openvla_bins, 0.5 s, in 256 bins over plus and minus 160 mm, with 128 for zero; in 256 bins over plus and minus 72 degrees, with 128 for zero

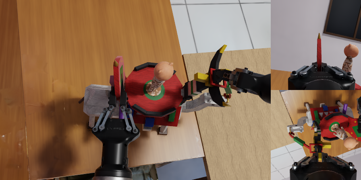R 169 -30 604, -36 -21 91, -90 -18 -40, 10. L -33 -14 643, 4 -94 34, 100 2 -6, 10. Camera 872, 14 -34 -93

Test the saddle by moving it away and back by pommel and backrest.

129 127 128 127 128 128 78 128 127 127 128 128 128 78
